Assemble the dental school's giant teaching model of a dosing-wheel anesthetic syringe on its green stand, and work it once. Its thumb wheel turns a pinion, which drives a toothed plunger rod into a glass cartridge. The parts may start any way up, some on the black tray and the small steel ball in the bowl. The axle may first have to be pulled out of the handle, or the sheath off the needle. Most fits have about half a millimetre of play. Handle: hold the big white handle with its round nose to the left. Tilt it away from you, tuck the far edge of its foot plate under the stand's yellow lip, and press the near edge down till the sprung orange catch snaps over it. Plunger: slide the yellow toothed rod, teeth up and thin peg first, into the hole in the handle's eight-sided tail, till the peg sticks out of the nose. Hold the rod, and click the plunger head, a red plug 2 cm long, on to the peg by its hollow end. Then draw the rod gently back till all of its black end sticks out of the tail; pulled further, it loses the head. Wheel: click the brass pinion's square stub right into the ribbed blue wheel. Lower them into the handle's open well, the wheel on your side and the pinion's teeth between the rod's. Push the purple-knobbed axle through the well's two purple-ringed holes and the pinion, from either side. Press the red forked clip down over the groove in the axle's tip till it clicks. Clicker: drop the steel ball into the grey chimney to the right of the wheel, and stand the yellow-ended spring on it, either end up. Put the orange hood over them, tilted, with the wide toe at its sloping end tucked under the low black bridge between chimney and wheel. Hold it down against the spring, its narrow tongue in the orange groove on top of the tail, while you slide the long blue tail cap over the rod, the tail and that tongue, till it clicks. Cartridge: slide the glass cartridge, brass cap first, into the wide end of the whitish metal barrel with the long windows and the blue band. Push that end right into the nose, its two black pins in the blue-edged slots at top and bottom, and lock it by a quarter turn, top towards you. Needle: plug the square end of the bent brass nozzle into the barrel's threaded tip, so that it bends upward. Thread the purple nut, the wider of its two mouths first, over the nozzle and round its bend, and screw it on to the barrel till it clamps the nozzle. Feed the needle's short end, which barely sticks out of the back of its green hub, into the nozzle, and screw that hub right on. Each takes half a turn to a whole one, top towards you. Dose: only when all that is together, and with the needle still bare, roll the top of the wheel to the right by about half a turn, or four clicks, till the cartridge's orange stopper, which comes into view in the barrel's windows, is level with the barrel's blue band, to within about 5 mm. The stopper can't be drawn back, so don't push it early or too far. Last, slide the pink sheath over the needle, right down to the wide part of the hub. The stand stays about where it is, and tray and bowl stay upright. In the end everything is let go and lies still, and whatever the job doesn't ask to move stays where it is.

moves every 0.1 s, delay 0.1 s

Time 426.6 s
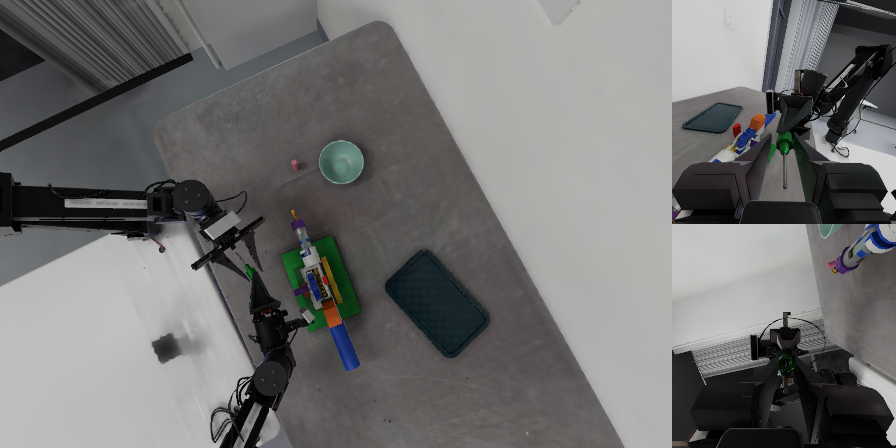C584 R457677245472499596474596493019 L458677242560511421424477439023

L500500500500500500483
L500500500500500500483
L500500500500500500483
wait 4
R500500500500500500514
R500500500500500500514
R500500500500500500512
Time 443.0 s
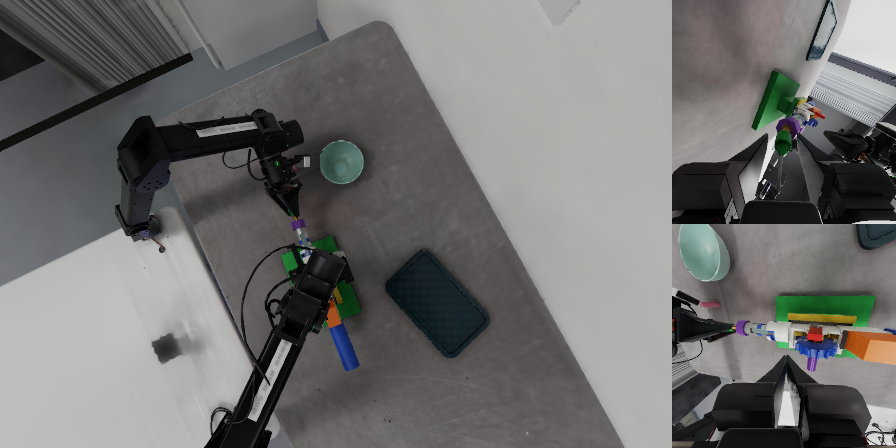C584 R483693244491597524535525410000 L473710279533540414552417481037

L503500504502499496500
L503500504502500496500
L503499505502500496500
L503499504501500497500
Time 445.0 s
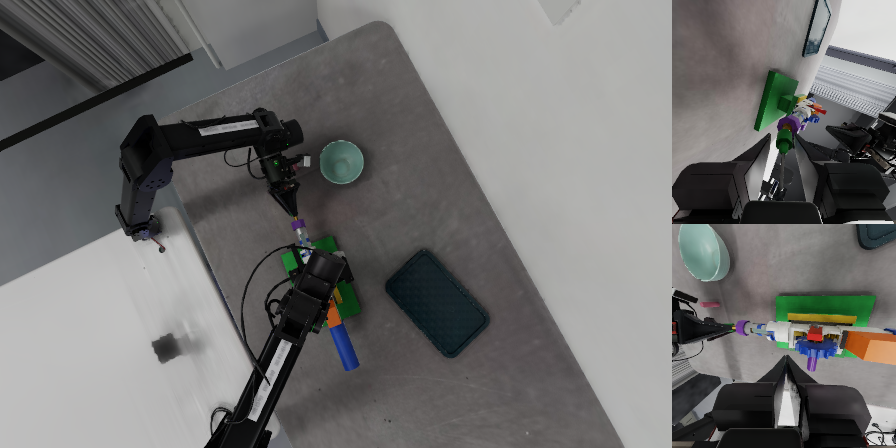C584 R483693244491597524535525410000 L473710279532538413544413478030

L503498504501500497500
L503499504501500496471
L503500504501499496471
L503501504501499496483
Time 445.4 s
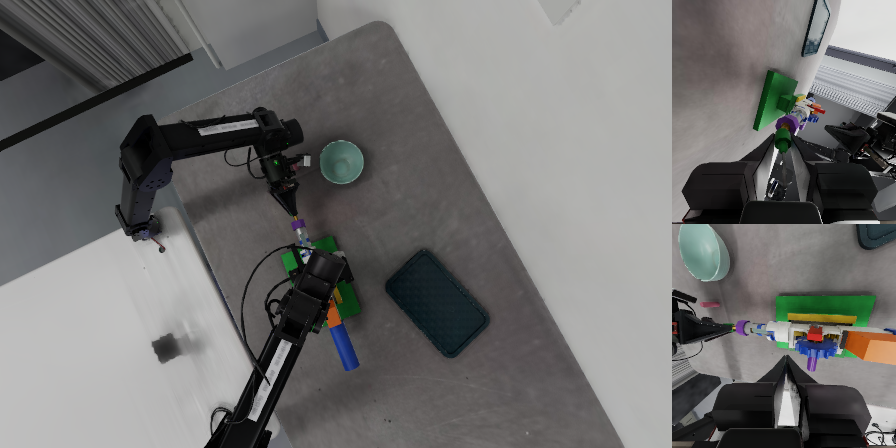C584 R483693244491597524535525410000 L473709279532538413544413478019

L503501504501500497483
L502501504501500497483
L502500504501500497490
L502501504502500497490
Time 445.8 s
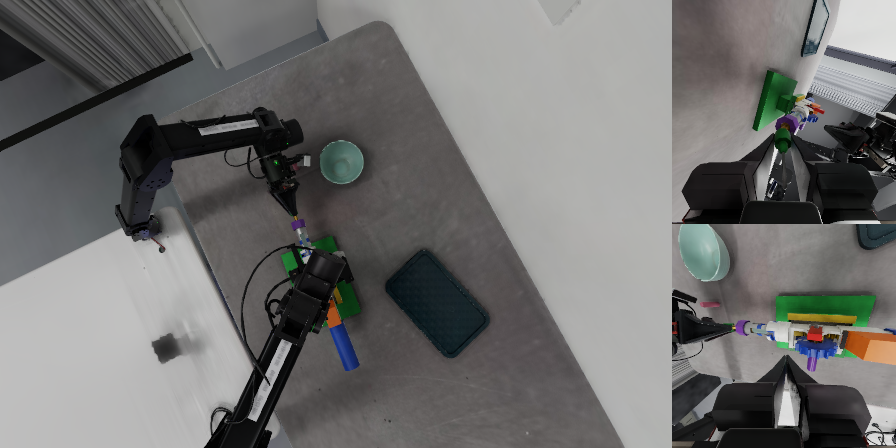C584 R483693244491597524535525410000 L473709279532538413544413478019

L503501504502500497490
L503501504501500496490
L503501504501500497490
L502501504501499497490
L502501504501499497490
L503501504502500497490
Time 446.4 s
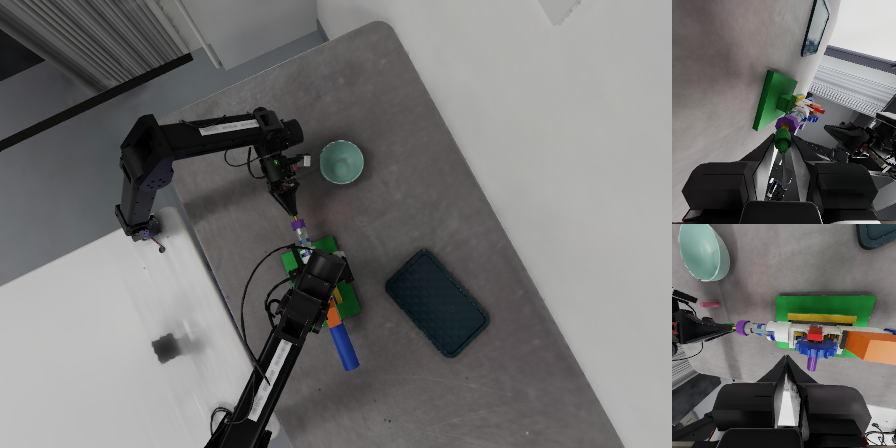C584 R483693244491597524535525410000 L473709279532537413544413479019

L503501504502500497490
L502501504502500497490
L502501504502500497490
L502501504502500497490
L502501504502500497490
L502501504502500496490
L502501504502500497490
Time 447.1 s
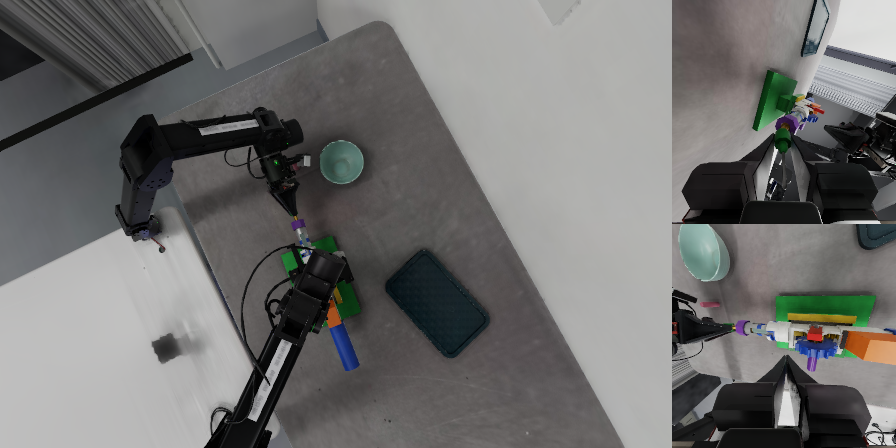C584 R483693244491597524535525410000 L473709279532538413544413478019

L502501503501500497490
L502501503501500497490
L502501503501499497490
L502500503
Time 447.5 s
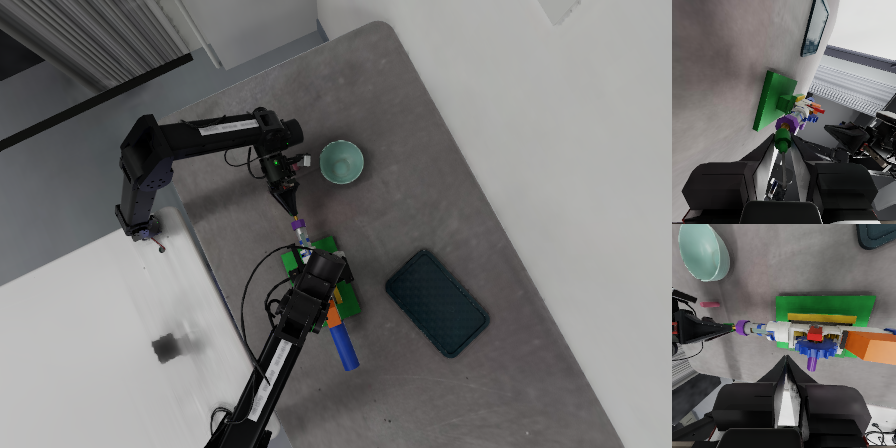C584 R483693244491597524535525410000 L473709279532537413543412478019

L502501504
L502500504
L502500503
L502501503
L502501504
L502500504
L502500503509508479490
L502500503517517460490
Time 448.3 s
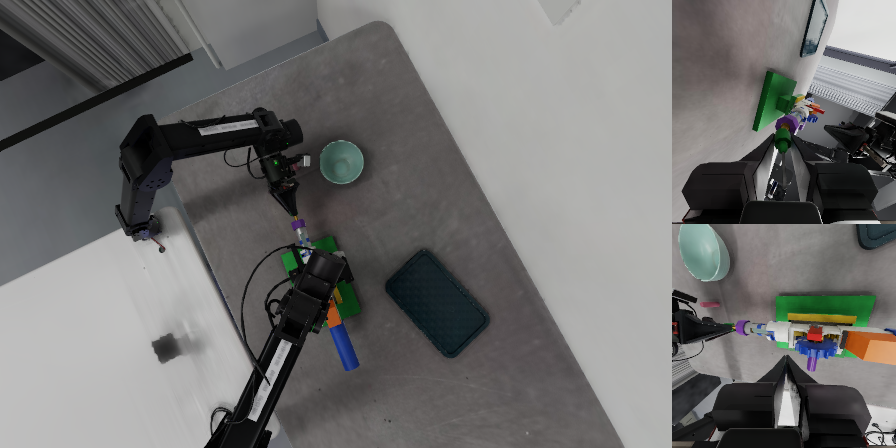C584 R483693244491597524535525410000 L473709279533537413540411477019

L503501502521522448490
L503501500522523445490
L503501501523524444490
L503500501523524443490
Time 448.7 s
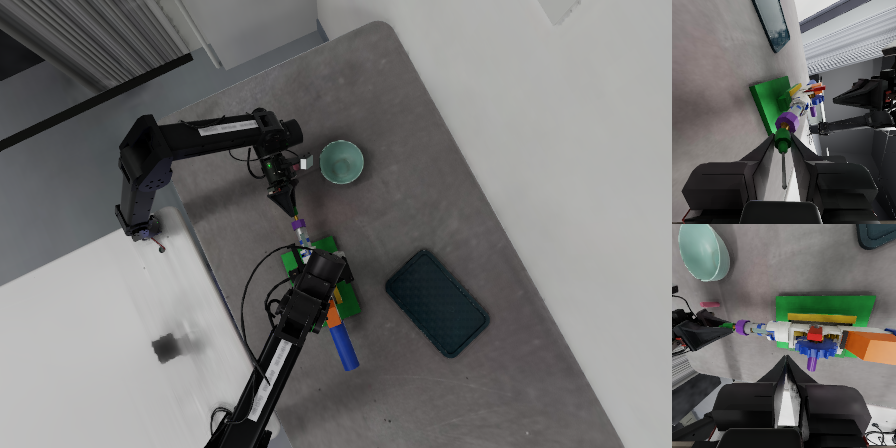C584 R483693244491597524535525410000 L473710279533538413479413454019

L502499500519521450490
L500500500500500500490
L500500500500500500490
hold
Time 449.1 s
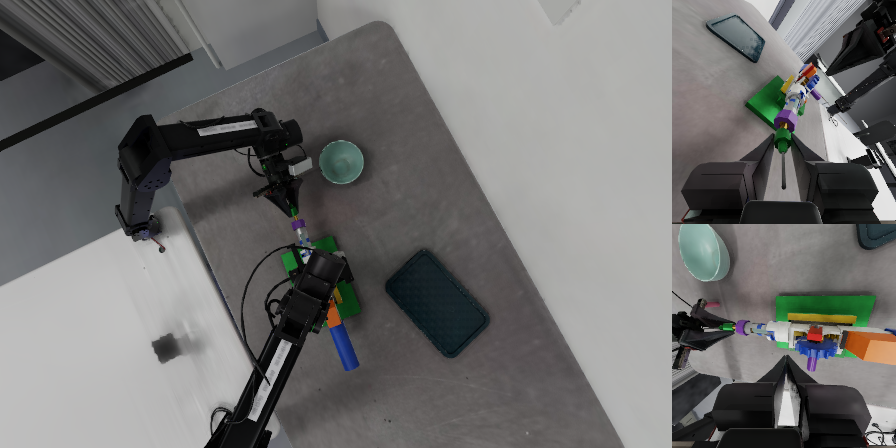C584 R483693244491597524535525410000 L473710279532539414446433450020

L501500500502502494490
L501500500501501496490
L501499500501501497490
L501500500501501497516
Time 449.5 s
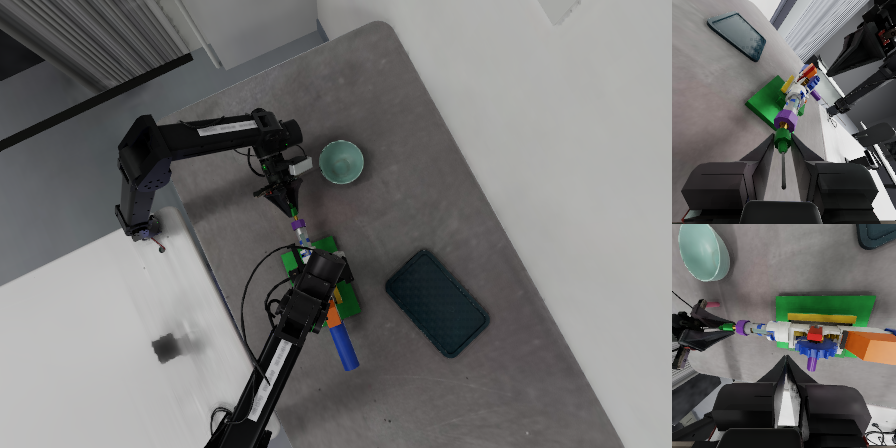C584 R483693244491597524535525410000 L473710279532539414445433450020

L501500500501501496516
L501500500501501497513
hold
L501500502
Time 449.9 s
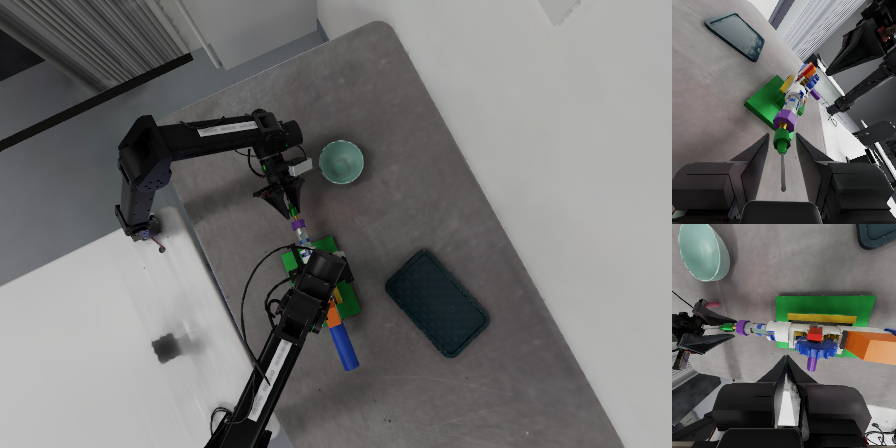C584 R483693244491597524535525410000 L473710279532539413444434450034

L501500502
L501499502
L501500502
L502500502
L502500502
L502500502
L502500502
L502500502
L501500502
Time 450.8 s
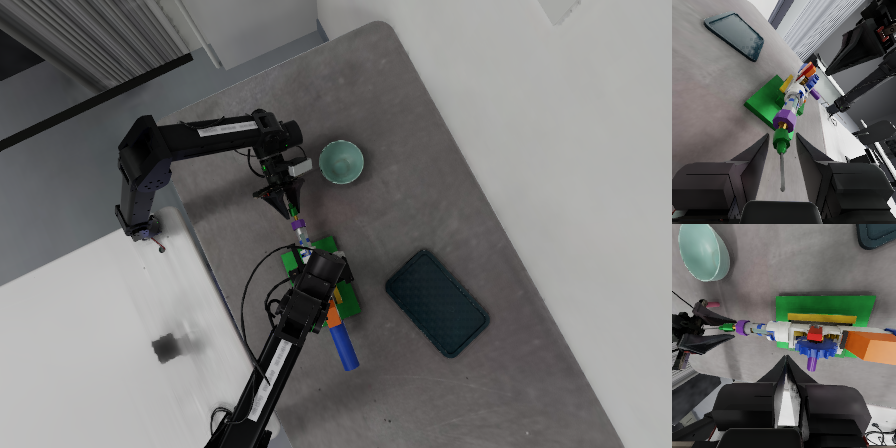C584 R483693244491597524535525410000 L473710279532539413444434450034

hold
hold
hold
R501511499497500499500 L498495509
R502522498495500498500 L495491516
